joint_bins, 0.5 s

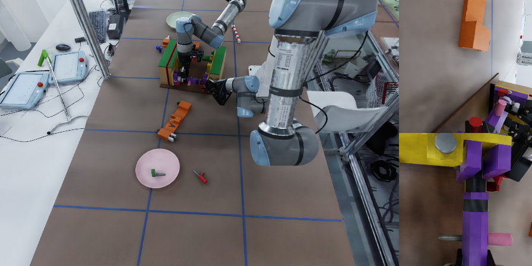R joints 32 -33 67 -72 117 -100, 500 61 64, -2 21 -98, 18 96 20, 31. L joints -8 -106 -93 -156 -50 -143, 392 130 66, 73 -42 -54, 56 -9 83, 16. Camera 377 1112 1026, 3 -58 -82, -100 -4 0

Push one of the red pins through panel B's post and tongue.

128 128 128 128 128 128 0 98 122 107 186 43 105 0
